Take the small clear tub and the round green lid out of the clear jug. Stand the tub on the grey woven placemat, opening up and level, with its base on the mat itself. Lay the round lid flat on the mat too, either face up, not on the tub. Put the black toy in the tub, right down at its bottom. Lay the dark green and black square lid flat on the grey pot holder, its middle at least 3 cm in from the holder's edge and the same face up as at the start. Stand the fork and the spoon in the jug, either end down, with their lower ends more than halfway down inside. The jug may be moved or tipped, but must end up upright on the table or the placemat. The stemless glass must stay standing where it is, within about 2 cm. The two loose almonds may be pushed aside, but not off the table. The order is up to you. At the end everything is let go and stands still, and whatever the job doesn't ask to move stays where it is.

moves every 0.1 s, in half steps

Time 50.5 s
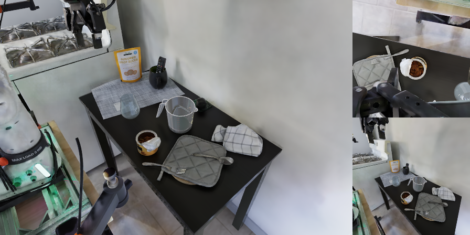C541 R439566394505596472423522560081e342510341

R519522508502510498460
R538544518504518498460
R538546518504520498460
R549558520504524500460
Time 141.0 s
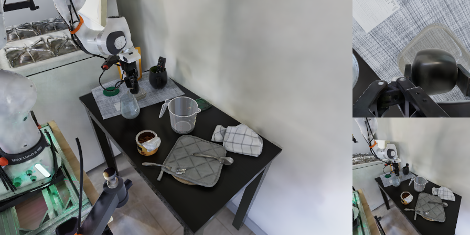C541 R446660486511599496511503599051e395514416

R502530514506498501490
R502528514506498501490
R501522512
R501522512
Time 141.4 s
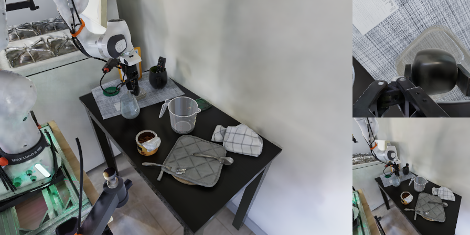C541 R446664486511599497510502599051e396516418

R501522512
R499520512
R499520512
R499520512
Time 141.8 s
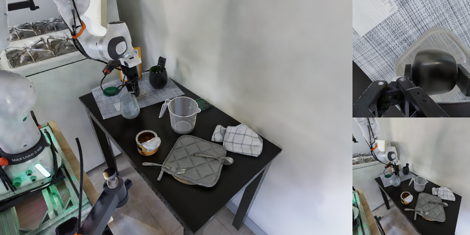C541 R446666486511599497510502599051e397517419

R499516512
R501512512
R501508512
R501506512
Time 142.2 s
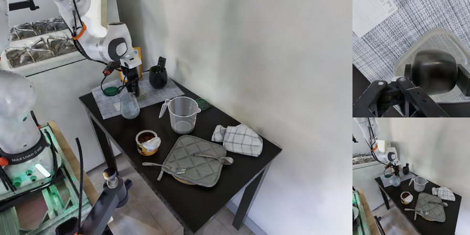C541 R446667486511599497510502599051e397518420

R499506512
R499506510
R499506508
R501504506
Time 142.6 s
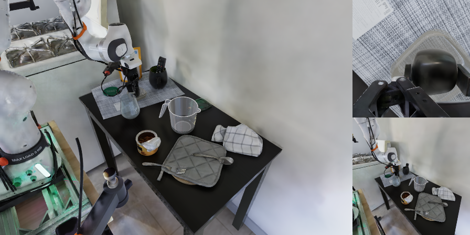C541 R446667487511599498510500599051e397518420

hold
hold
hold
hold
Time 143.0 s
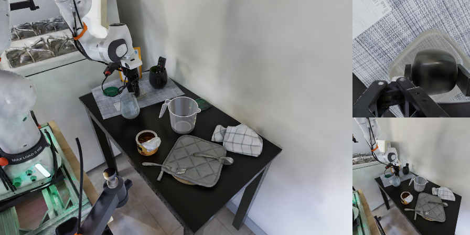C541 R446668488510599499510500600051e397519421

hold
hold
R500498498500500500514
R500496498500500500509
R500484498500500500509
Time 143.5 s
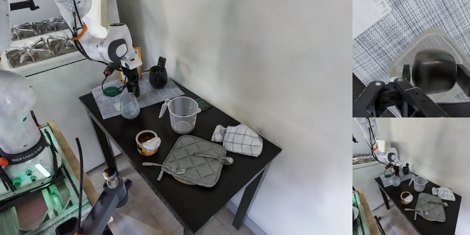C541 R446668488510599499510500600058e397519420

R500470498500500500505
R500448498
R497426494
R497390488496502504500
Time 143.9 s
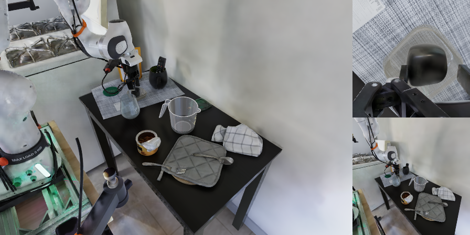C541 R446663490511599501510498599060e397516418

R494362483497502508500
R504342469497504512500
R513334456498504514500
R528372434498504514500
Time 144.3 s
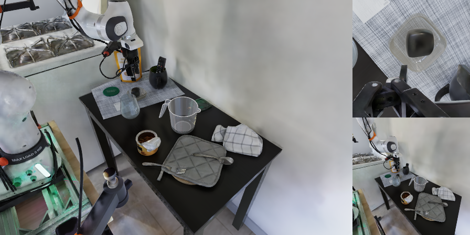C541 R449642489506600501511498599060e395508407

R539414419498504514500
R546452410498504514500
R529482424495502511500
R529494424495502511500
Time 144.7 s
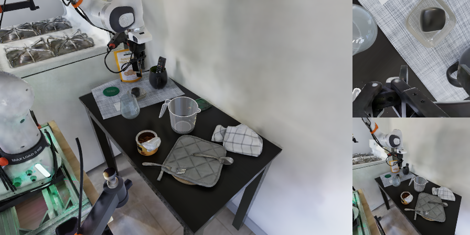C541 R457634480502600502513498599060e396504399

R529498422497502510500
R536496415497502510500
R528494426497502508500
R529492422497502510500
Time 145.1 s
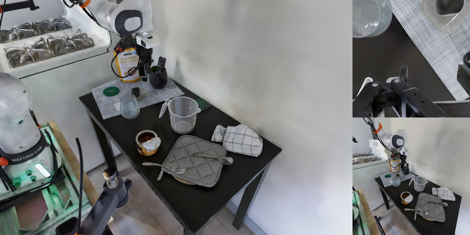C541 R465635471499600502514498599060e398504397

R529490422497502510500
R536492415499502512500
R526492428499502510500
R528492426499502510500
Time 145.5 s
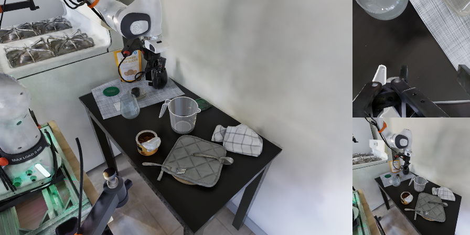C541 R473635462496600503515498599060e400504394

R530492426497502510500
R537490421497502512500
R528490434499502510500
R535490435499504510500
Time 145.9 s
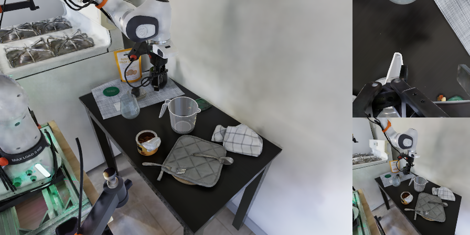C541 R479634452493600503516498599060e402504392

R537490435499504512500
R544492428497502512500
R537494441497502510500
R541498439497502510500
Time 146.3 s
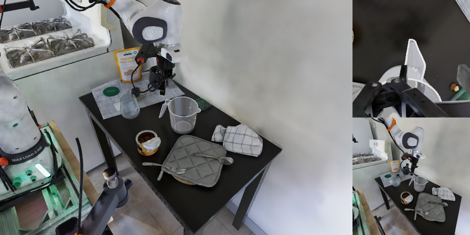C541 R486633443490599504517497599060e404504391

R545502438497502512500
R552502431497502512500
R544502442497502510500
R545502440497502512500
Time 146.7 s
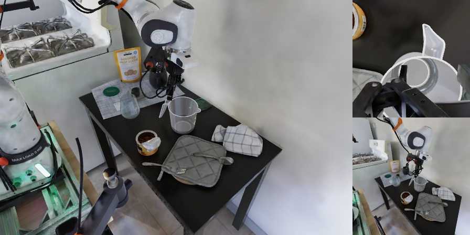C541 R494633434486599505518497598060e408506390

R547502440497502512500
R555502433497504512500
R544502444497502510500
R545502440497502512500
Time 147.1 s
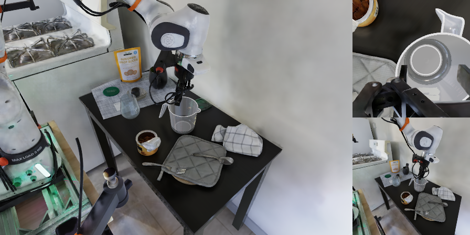C541 R501633425483598506519497598060e413508390

R547502438497502512500
R556500431497504512500
R546500444497504510500
R548500442497502512500
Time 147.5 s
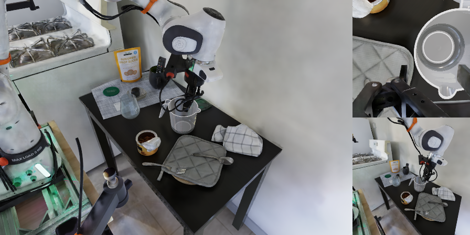C541 R508633416480598507520497598060e418511390

R549500440497502512500
R558500431497502512500
R548500442497502510500
R549504440497504512500
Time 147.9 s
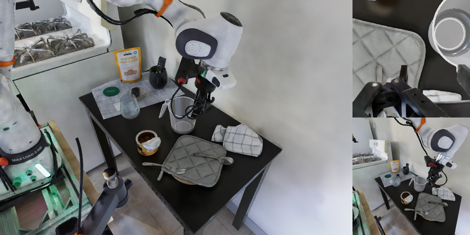C541 R516633408477597508521497598060e424515390

R551504438495504513500
R558504431495504513500
R550504444495502511500
R552512442497502512500
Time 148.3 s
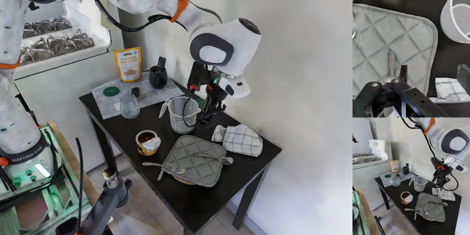C541 R523634399474596508522497598060e431520388

R553520439497502512500
R559526433498504514500
R548522446497504512500
R548532446497504512500
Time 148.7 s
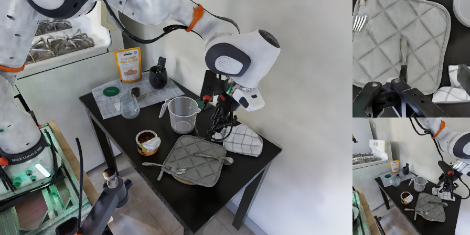C541 R530638390470595510523497597060e439528386

R546536450497502512500
R541534457495502511500
R539536459495502511500
R534534466497502510500
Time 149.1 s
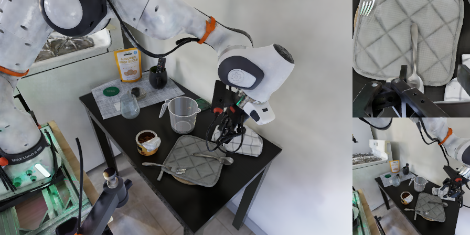C541 R536643384467594510524498597060e446537384

R529526472497502508500
R525522475497502508500
R522516479497502506500
R518512482497502506500
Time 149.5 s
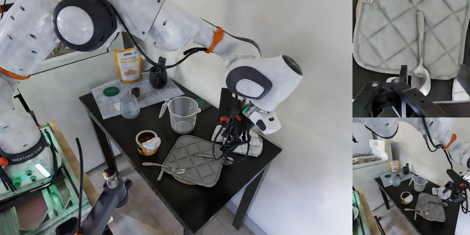C541 R539648381466593511524498597060e450544382

R511506487497502506500
R509506489497502506500
R509504489497502506500
R509504487497502506500
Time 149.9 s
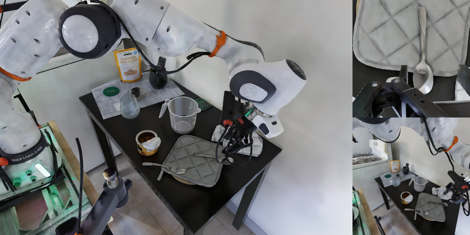C541 R541649379465593511524498597060e452547380

R508506485497502506500
R506506485495502505500
R505504489495502505500
R501498492495502505500
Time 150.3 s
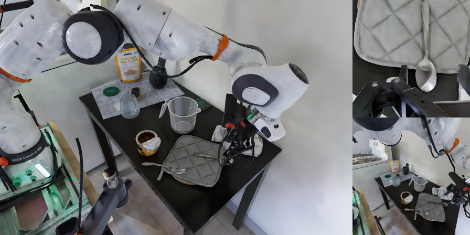C541 R542651378464593511524498597060e453550379

R499494494496502504500
R499492494496502504500
R497492494496502504500
R499494494496502504500
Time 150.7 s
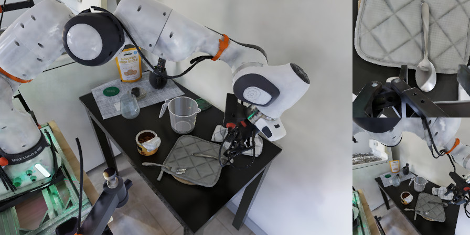C541 R542650378463592511524498597060e453551379

R499498494496502502500
R500500496
R500502496
hold
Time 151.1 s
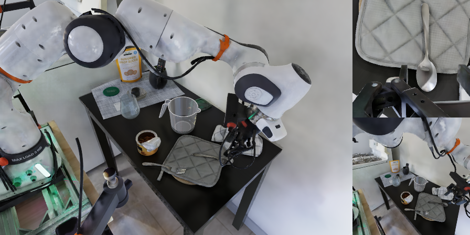C541 R542651378463592511525499597060e454551379

hold
R498498496
R498498496
hold
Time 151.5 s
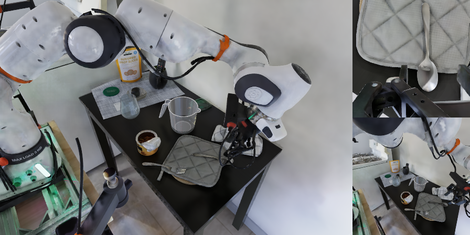C541 R542651378463592510525499597060e454552379

hold
hold
hold
hold
R489516507500500500468
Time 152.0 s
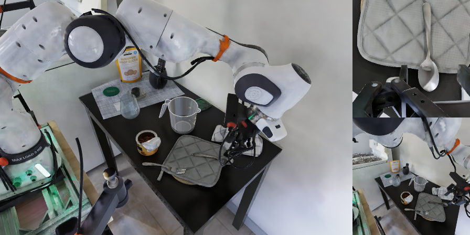C541 R542651377463592510525500597059e454552379

R479532513500500500468
R470550516500500500470
R466562518500500500479
R473548513500500498487
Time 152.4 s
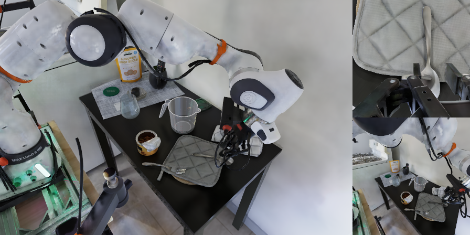C541 R539655379461592509524501597032e453552380

R477540511
R483536508
R485534506
R485534506
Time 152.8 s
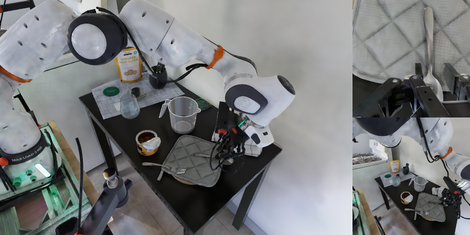C541 R536662380460591508524502597027e453552382

R487528506
R489524507504500496500
R491522507505500495500
R491520507505500495500
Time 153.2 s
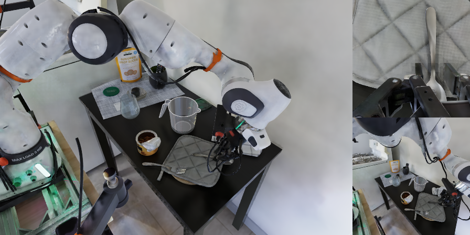C541 R535665380460591507524503597027e453552383

R491522507505500495500
R491520509505500495500
R491520509505500495500
R495516509505500495500
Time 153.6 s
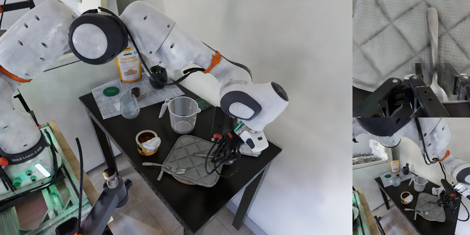C541 R533667380460591507525503597027e453552383

R497512508505500495500
R499508508505500495500
R499508508505500495500
R499508508505500495500
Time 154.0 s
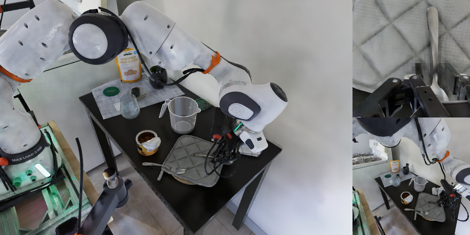C541 R534668380461592507525503597027e453551383

R497506508505498495500
R497502506506500497500
R497500506
R497500506
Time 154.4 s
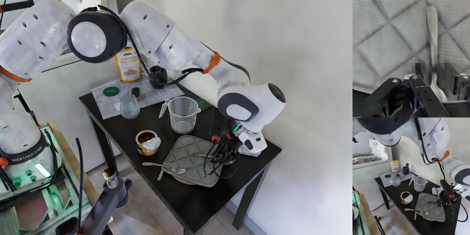C541 R533668381462592509524501597027e453550383

R496500504
hold
hold
hold
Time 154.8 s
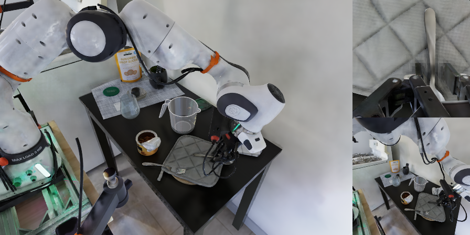C541 R533668381462592510525500597027e452550383

hold
hold
R502500498500500500472
R502500498500500500472
R502500498500500500475
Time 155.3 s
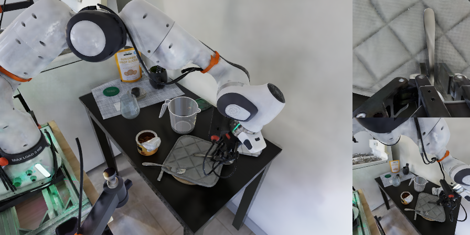C541 R533668381462592510525500597014e452550383

R502502496498500500483
R502502496498500500489
R502502496498500500489
R502502496498500500489
R502502496
R502502496
R502502496
R502502496
R502502496
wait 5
R500482498
R500464500
R498432504491510493490
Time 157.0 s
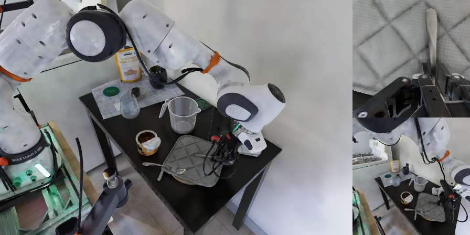C541 R533668381462592509525500597011e452550383

R495400513486520484490
R489376523479528476490
R475362531477534473490
R462360533477536473490
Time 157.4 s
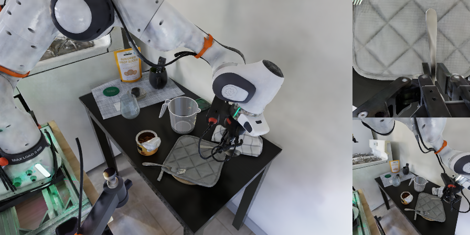C541 R537653381474597502538508592011e445538387

R453366532479538472490
R447378532479538472490
R445388533479538472490
R440404541479538472490
